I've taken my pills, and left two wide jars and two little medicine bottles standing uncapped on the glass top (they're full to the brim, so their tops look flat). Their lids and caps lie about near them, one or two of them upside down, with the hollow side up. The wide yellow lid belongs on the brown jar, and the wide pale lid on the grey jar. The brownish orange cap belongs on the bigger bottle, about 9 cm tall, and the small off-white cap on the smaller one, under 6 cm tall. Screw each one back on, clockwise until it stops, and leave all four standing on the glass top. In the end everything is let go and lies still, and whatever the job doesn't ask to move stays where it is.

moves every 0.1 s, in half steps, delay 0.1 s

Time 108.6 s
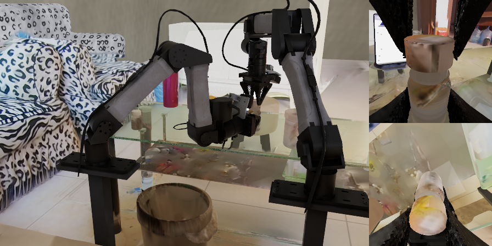C518 R561572536500600500570500429040 L562585537567501575575499433043

R500474502506326496490 L498514500
R500474502506326496490 L498514500498500506490
R500474502506326494490 L498514500498500506490
R502474502506326494490 L498514500498500506490
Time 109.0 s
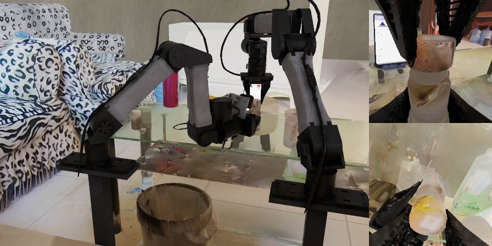C518 R561572536500600500600500501040 L562585537567501575575499433043

R502474502506326494490 L498514500
R500474502506326494490 L498514500498500506490
R500474502506326494490 L498514500
R500474502506326494490 L498514500
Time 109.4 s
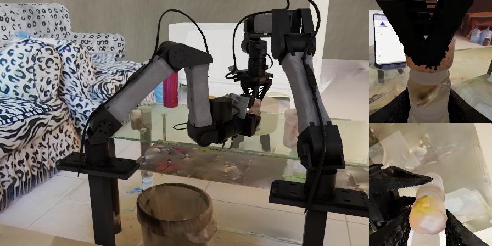C518 R561572536500600500570499572040 L562585537567501575575499433043

R500474502506326494490 L498514500
R504470504508372497490 L498514500
R506466506508418499490 L498514500
R506466506508456501490 L498514500498500506490
